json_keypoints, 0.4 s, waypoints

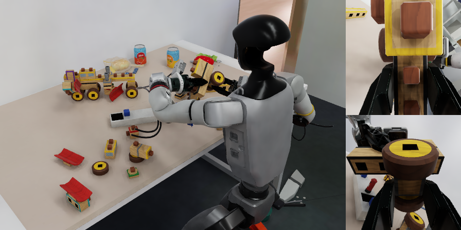R 273 -121 150, 68 63 38, 40 -75 54, 31. L 283 -66 159, -28 -94 -17, -73 9 68, 31. Camera -525 738 754, 65 -54 -54, -64 -77 -1
{"right": {"points": [192.1, -196.4, 104.2, 263.1, -101.5, 135.9, 283.4, -139.5, 163.2]}, "left": {"points": [317.1, 46.8, 179.7, 264.7, -64.1, 176.4, 302.1, -68.8, 141.5]}}

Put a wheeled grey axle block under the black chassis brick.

{"right": {"points": [197.0, -187.8, 110.5, 268.6, -98.1, 150.2, 283.1, -126.3, 170.1]}, "left": {"points": [312.0, 41.4, 174.9, 261.6, -68.7, 165.8, 288.2, -72.4, 140.0]}}
